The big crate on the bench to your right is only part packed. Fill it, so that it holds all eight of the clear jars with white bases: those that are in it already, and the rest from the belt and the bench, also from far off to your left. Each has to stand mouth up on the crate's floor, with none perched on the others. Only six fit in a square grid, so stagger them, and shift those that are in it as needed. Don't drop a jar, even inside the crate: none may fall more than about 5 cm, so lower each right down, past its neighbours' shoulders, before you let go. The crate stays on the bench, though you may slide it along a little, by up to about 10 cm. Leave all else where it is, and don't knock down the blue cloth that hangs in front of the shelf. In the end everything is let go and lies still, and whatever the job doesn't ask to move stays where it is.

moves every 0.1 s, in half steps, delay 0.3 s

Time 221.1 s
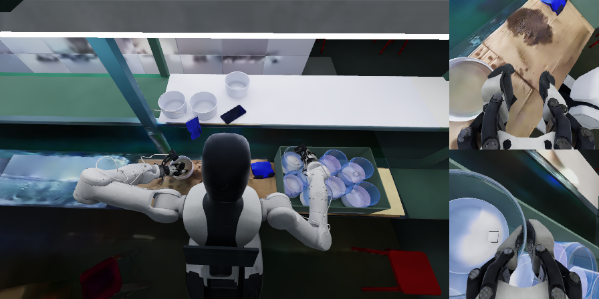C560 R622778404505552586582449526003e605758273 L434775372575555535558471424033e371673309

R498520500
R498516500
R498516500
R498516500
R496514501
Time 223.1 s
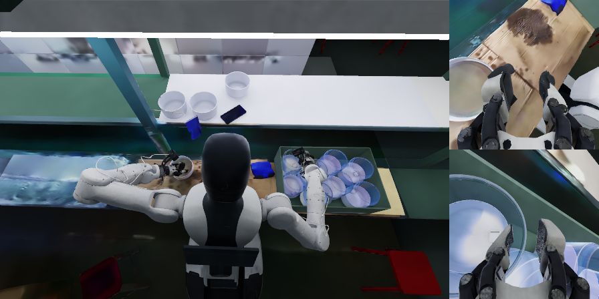C560 R622784403504552585582450526033e603760272 L434775372575555535558471424033e371673309

R482422472
R479416471
R489446481
R497480494
hold
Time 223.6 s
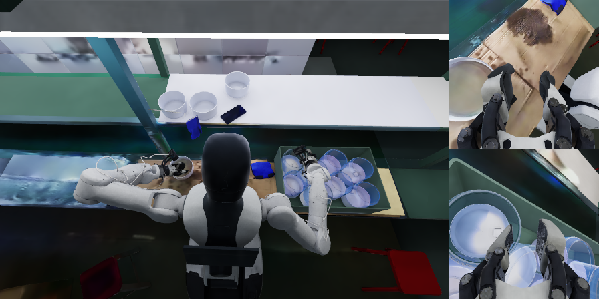C560 R618769398504552585582450527033e603758269 L434775372575555535558471424033e371673309

hold
hold
hold
hold
hold
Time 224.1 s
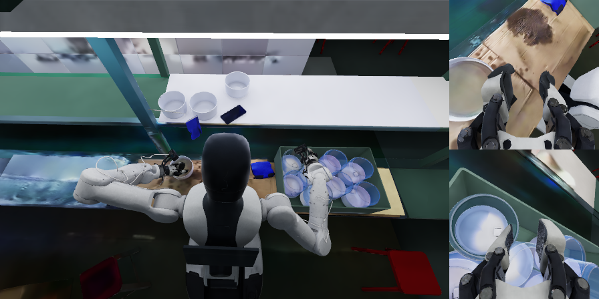C560 R617764396504551586582449526033e603758269 L434775372575555535558471424033e371673309

hold
hold
hold
hold
hold
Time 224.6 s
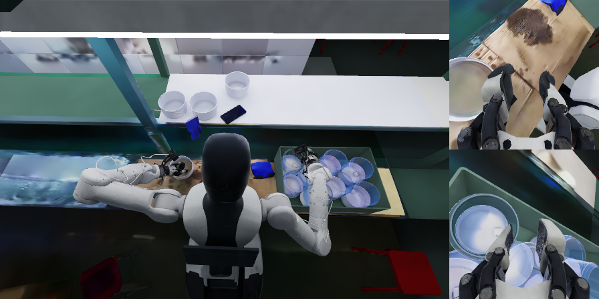C560 R617764396504552586582449526033e603758269 L434775372575555535558471424033e371673309

hold
hold
hold
hold
hold
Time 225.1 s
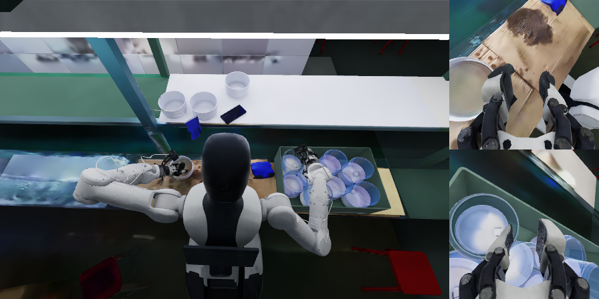C560 R617764396504552586582449526033e603758269 L434775372575555535558471424033e371673309

done
